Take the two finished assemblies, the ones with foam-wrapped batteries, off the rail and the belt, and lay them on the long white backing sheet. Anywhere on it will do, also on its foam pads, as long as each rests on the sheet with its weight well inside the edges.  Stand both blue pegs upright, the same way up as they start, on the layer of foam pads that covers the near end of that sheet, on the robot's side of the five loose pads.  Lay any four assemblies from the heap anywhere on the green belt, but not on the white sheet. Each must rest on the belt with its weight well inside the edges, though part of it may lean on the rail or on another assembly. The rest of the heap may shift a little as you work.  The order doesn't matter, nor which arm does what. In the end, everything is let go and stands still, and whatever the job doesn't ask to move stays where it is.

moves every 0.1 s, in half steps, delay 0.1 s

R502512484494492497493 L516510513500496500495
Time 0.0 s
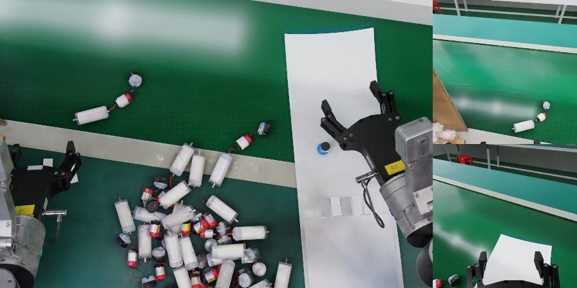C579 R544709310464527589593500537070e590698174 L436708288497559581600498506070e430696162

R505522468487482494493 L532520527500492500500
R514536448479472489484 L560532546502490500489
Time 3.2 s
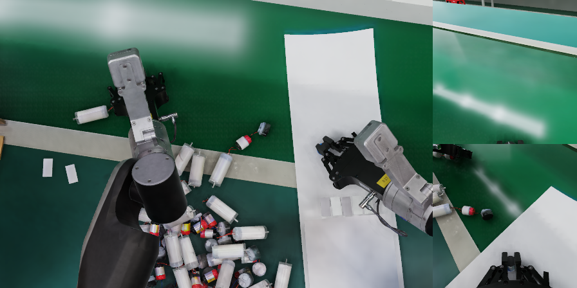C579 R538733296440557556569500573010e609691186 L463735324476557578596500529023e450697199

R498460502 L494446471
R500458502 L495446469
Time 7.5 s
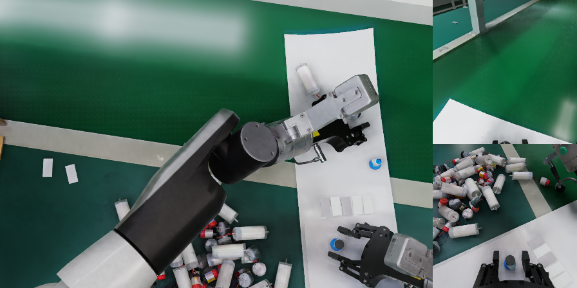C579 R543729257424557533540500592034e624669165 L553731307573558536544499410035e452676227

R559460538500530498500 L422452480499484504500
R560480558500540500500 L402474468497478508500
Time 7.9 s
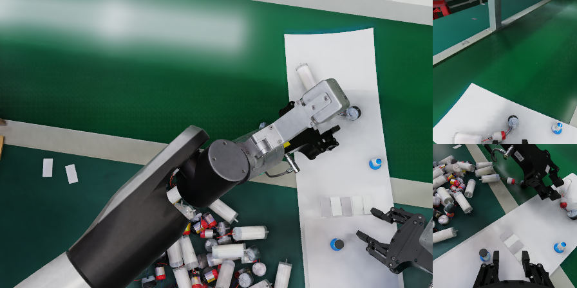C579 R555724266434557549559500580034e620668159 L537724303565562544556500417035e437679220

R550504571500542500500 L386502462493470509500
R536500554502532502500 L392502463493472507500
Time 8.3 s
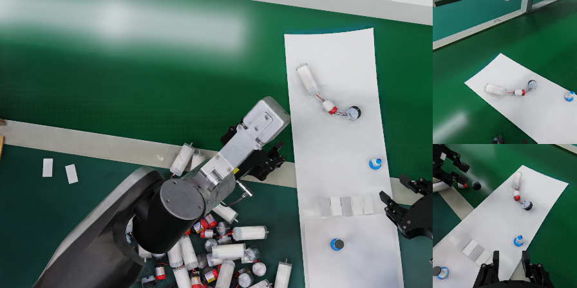C579 R564725278450557565579499562034e614675159 L515724295551568553572500431035e425684207

R501498506 L442500481495486503500
L469502489498492502500
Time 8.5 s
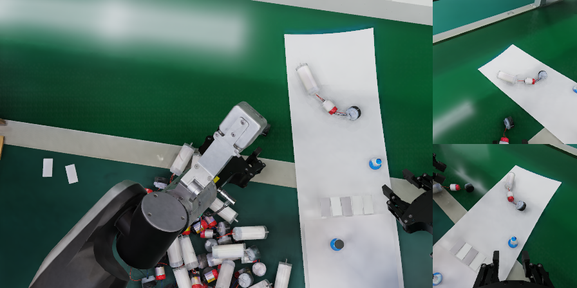C579 R565725280451557566580500560034e613676159 L508724293546570555577500436035e423686202

L488502498
Le493494505
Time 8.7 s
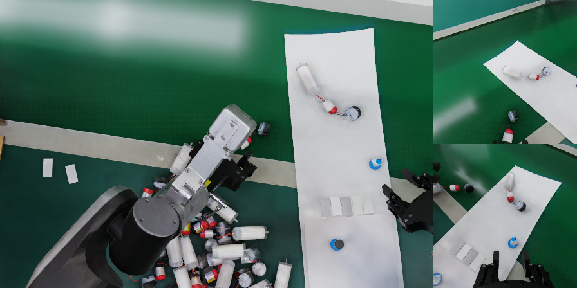C579 R565725280451557566580500560034e613676159 L505724292544571555578500438035e422686200

Le493492507
L493498503
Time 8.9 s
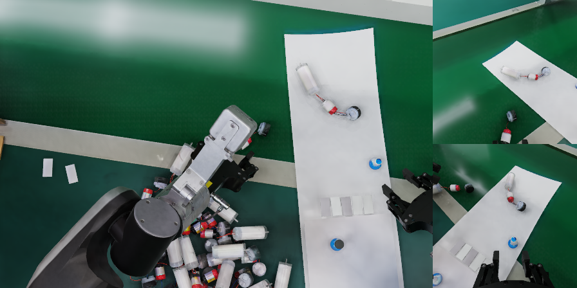C579 R565725280451557566580500560034e613676159 L506724292545570555578499438035e422686200

L496498501
hold
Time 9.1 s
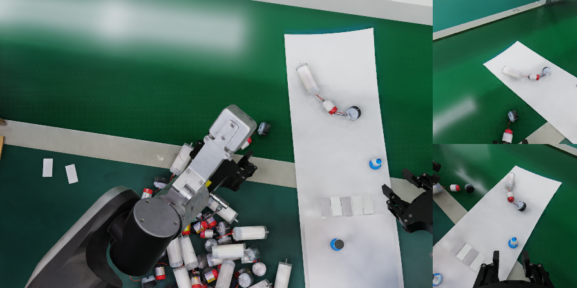C579 R565725280451557566580500560034e613676159 L505724292544570556579500438035e421685201

hold
hold
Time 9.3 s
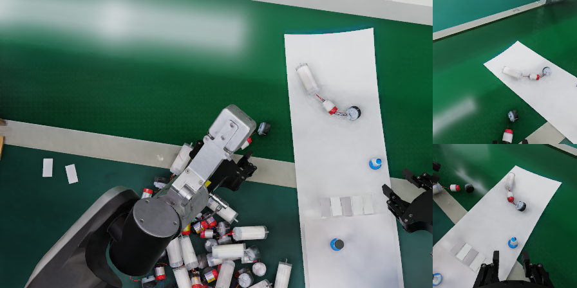C579 R565725280451557566580500560034e613676159 L505724292544570556579500438035e421685201

hold
hold
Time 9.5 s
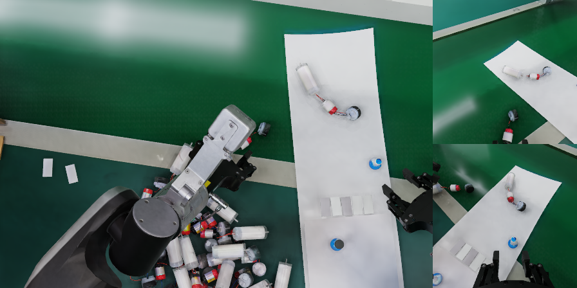C579 R565725280451557566580500560034e613677160 L505724292544571556579500438035e421685201

hold
R494508515 L507516509
R485514532 L513530518
R479518543 L519540519
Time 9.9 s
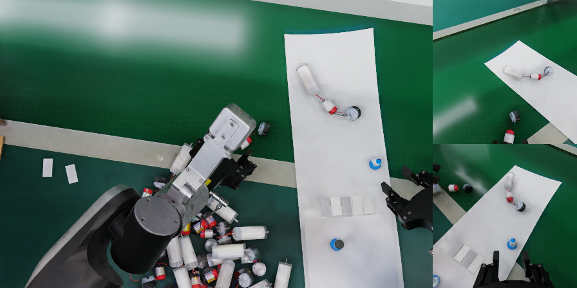C579 R564726282451557566580501560034e614678161 L505726293544570556579500438035e422685201

R477522545 L519540521
R480524535 L518538517
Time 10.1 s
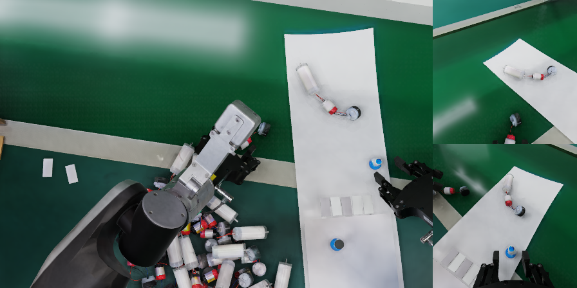C579 R562728286451557566580501560034e613681166 L507730296544570556579500438035e424686203

R484526526 L514532514
R490520513 L509522505
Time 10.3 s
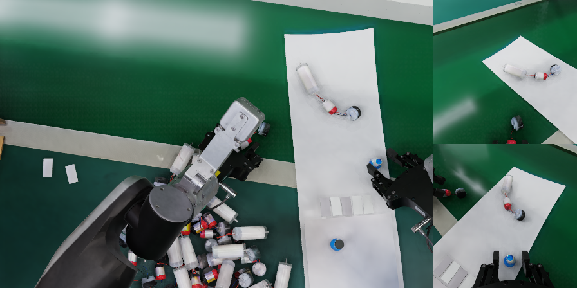C579 R560732290451557566580501560034e613684170 L509734298544570556579500438035e426686204

R495514505 L504514501
R498508502500500500466 L504508501500502500465
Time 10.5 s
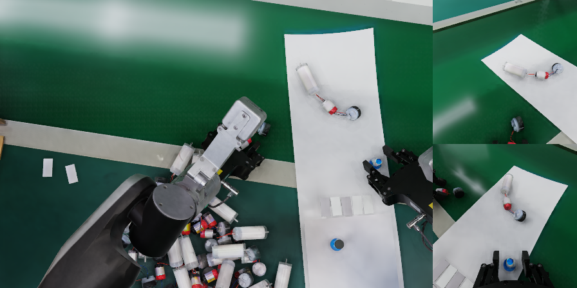C579 R560733290451557566580500560034e612684171 L509735298544570556579500438035e426686205

R498504500500500500466 L504504499500502500465
R498500500500500500479 L504500501500500500477
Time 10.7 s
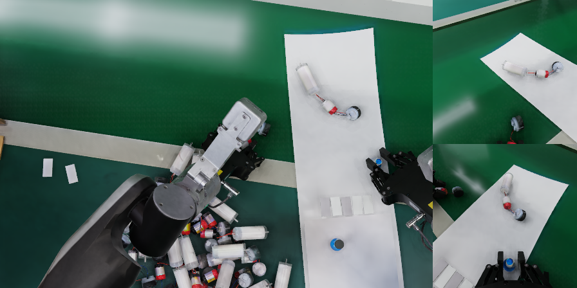C579 R560733291451557566580501560016e612685171 L509736298544571556578500438021e426686205

R498502500500500500491 L502500500500500500481
R496502499500500500491 L502500500500500500481
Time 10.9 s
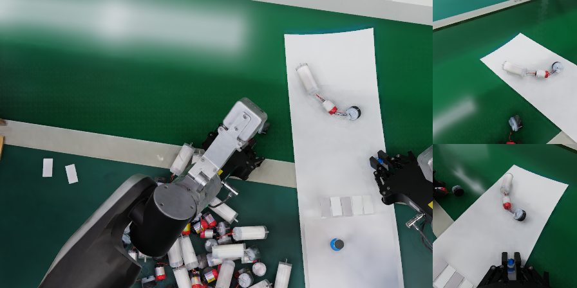C579 R560733291451557566580501560010e612685171 L509736298544571556578500438019e426686205

R496500497500500500491 L502500500500500500481
R498486498 L502480500
R498472500 L500458500
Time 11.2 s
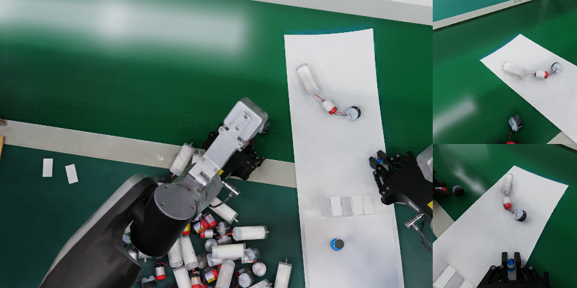C579 R559733290451557565580501560010e612685171 L509736298544571555578500438019e426686205

R500462502 L500440502
R500460500 L497440504
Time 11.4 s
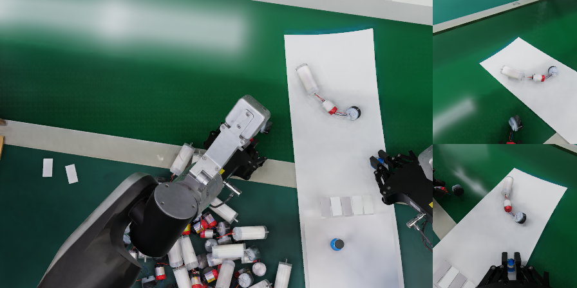C579 R559729291451557566580501560010e613684171 L510730297544571555578500438019e426686205

R500474500 L499464504e492488513
R500490500 L499486504e493490509
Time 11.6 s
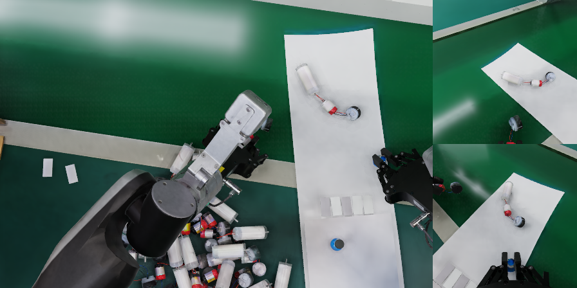C579 R559727291451557566580501560010e613684171 L510726298544571555578500438019e426685206

L496498501
hold
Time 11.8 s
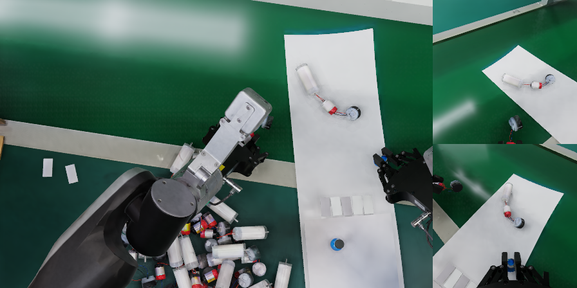C579 R559726291451557566580501560010e613684171 L510725298544571555578500438019e425684207

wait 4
R498500475500492500491 L526500500500508500490
R496500451500486500491 L553500498500516500490
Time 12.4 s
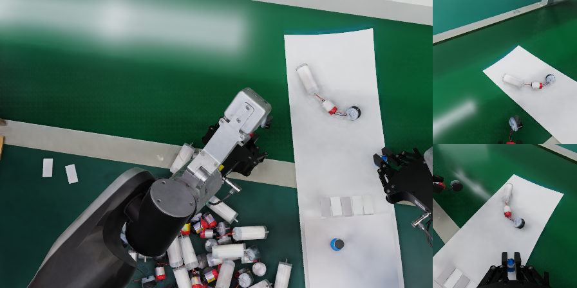C579 R559726289449557565579501562010e614682169 L511725298545571555577500436019e426684208

R495504418500476498491 L591496500500526500490
R492504394500468498491 L613496499500532500490
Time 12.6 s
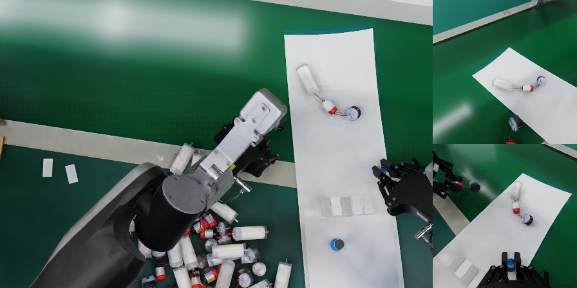C579 R558725284445556562575500566010e615679166 L517725297548571551573500432019e428683211

R496510386496468497491 L626494499500536500490
R495514390496470497491 L626496499500536500490
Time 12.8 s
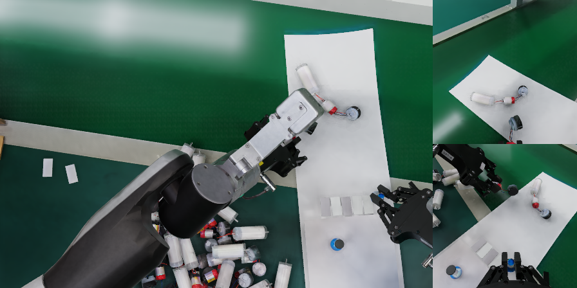C579 R557725273438556555566500575010e618673161 L529725297555571545564500423019e433680218

R498526421498478498491 L611504501502530500490
R502538450498488498491 L595514501502526500490
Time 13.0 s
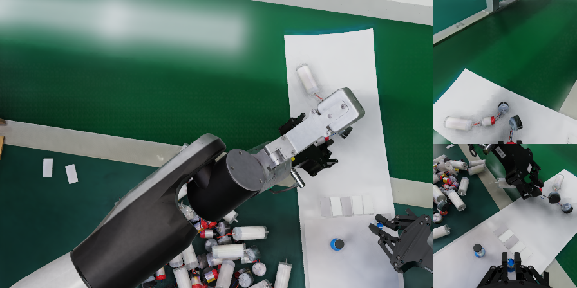C579 R556726263433556548558500581010e620667157 L541725297560571538554499416019e440676224

R502534476 L557536499500516500490
R500526490 L524548502500506502490
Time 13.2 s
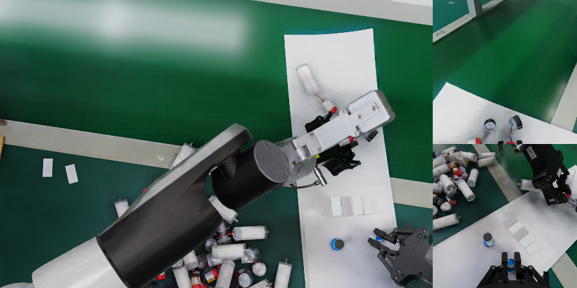C579 R556730259432557546555499583010e620665156 L550727297563570533547500411019e446674228

R500514500500500500525 L504542499
R500506502500500500525 L505526495
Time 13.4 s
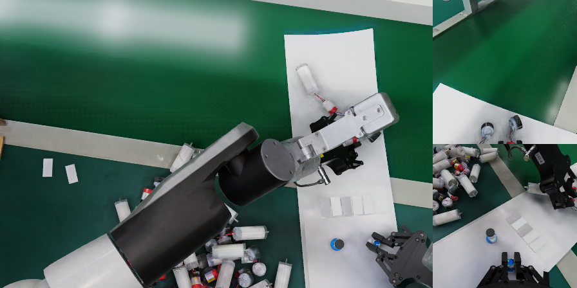C579 R556732258431557545555500584012e620665156 L551732297563571532545500411019e448674229

R500504500500500500520 L503512496500502500518
R500504500500500500505 L503506496500502500518
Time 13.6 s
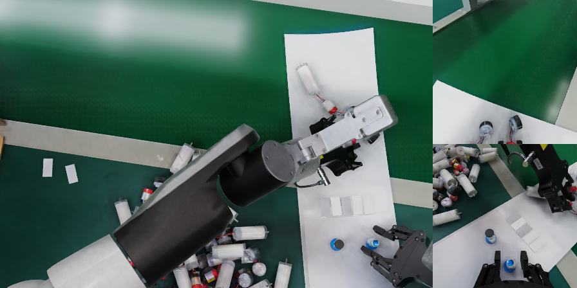C579 R556732258431557545555500584033e620666156 L551734297563571532545500411021e449675228

L502502498500500498515
hold
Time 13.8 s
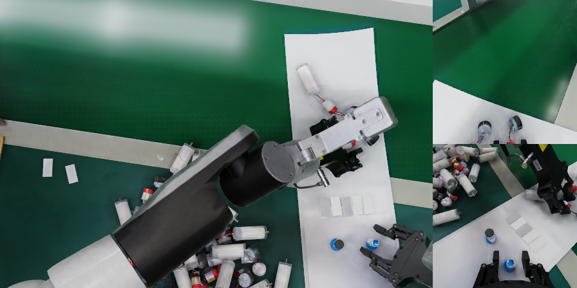C579 R556732258431557545555500584034e620666156 L552734297563571532545500411034e449675228

hold
hold
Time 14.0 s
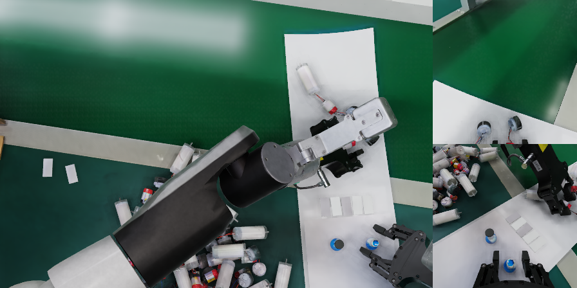C579 R556732258431557545555500584034e620666156 L552734297563570532545500411036e449675228

hold
R507486495 L491476495
R513472492 L481454491
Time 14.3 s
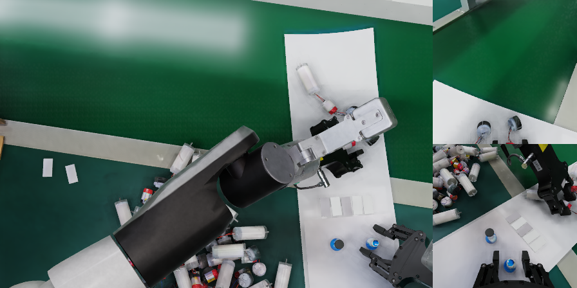C579 R556732258431557545555500584034e620665156 L551734296563571532545500411036e448675228

R502454490498494500500 L449442490500488500500
R491444491498488498500 L421442486500478498500
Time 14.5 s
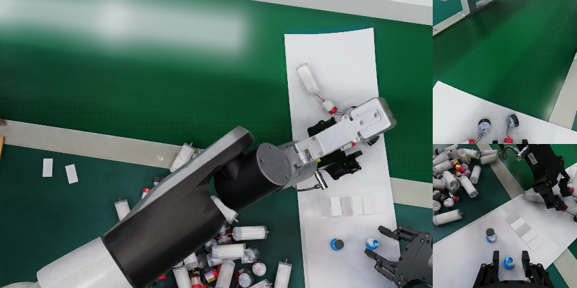C579 R557728257431557544554500584034e620664155 L548729295563571533546500411036e444675227

R457458503499476496500 L398464478503466496500
R427482513499468494500 L384482476503458496500
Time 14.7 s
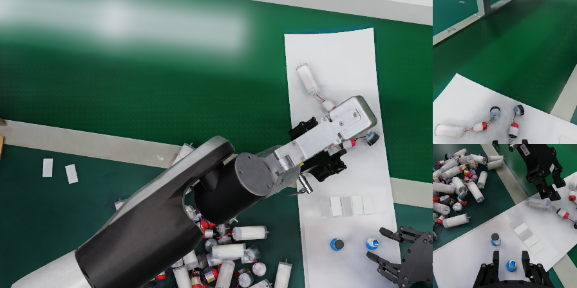C579 R555724256429559540549501587034e623662157 L539723295559570540555501417036e437678222

R410486520501464496500 L381492469499458496500
R409486522501464496500 L379490471501458496500
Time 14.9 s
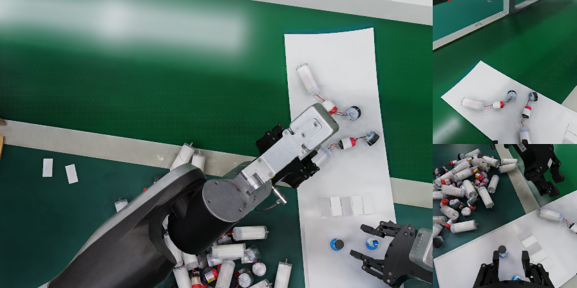C579 R547723257426560531539501592034e627665166 L527721292553569550568501427036e430683212

R413488525501466494500 L381490471503456496500
R413488525501466494500 L381494471501456496500
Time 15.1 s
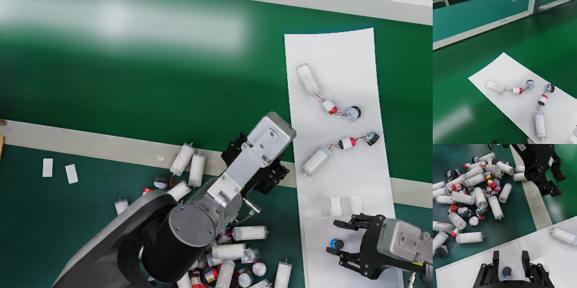C579 R538722259424562521527501596034e629668179 L514719290544567559579501439036e426687202

R413486527501464494500 L381494469501458496500e461508411
R414484531503466494500 L379492471503456496500e460498417
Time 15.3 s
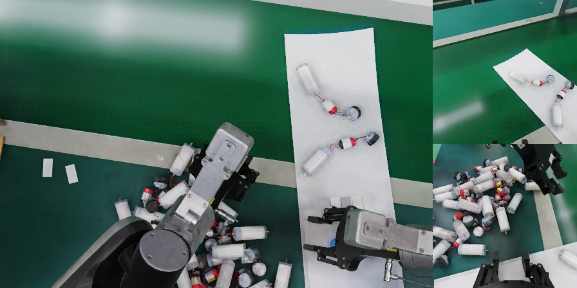C579 R529722260424564510515502599034e629672192 L501718288535566566588500453036e423690192

R414482535505466495500 L378490475504456499500
R408482530505466497500 L381490473502458498500
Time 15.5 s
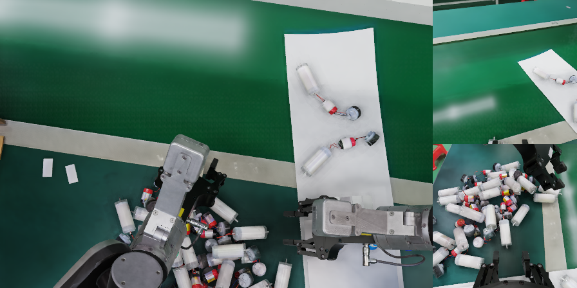C579 R521722262425567500502502600034e625676205 L488716286524565572595500468036e419690184

R408480532504468499500 L381490471502458498500
R407482528502468498500 L379490473502456498500
